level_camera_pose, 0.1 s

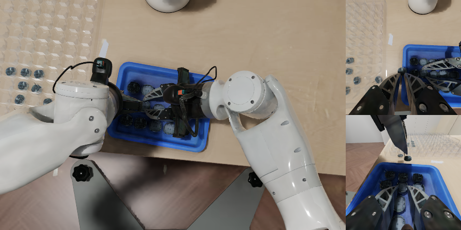R -36 852 176, -79 61 5, 6 0 100, 25. L -113 801 184, 5 94 34, 99 -1 -13, 8. Camera 869, 2 98 18, 100 -2 0
R491713294421561505506500600025 L472700296505594534599499487008

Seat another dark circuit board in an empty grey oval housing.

R491713294421561505506500600021 L481701293506594533599498488004
